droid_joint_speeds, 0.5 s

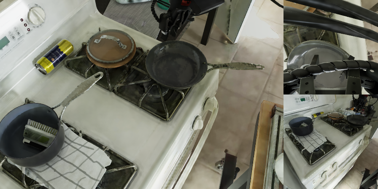R joints -16 5 -11 -117 21 122 -14, 537 -207 128, 15 25 -96, -40 -87 -29, 45. Camera 380 452 785, 20 -51 -84, -93 -36 0

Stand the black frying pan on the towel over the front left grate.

[-0.12, -0.31, -0.13, -0.39, 0.16, 0.05, 0.01, 0.50]
